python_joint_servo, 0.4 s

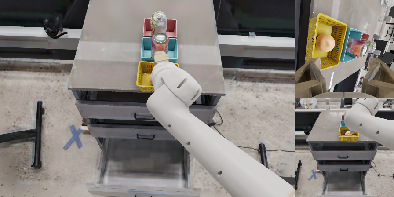R joints 0 4 37 88 -37 48 -51, 628 -57 1003, 78 8 -62, 60 19 78, 90. Camera 144 -20 1627, 51 1 -86, 2 -100 0
arm.servo_j([0.008, 0.070, 0.645, 1.536, -0.654, 0.830, -0.898])
arm.gripper.move(0.090)

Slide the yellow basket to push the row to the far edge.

arm.servo_j([0.007, -0.005, 0.688, 1.679, -0.716, 0.824, -1.374])
arm.gripper.move(0.085)
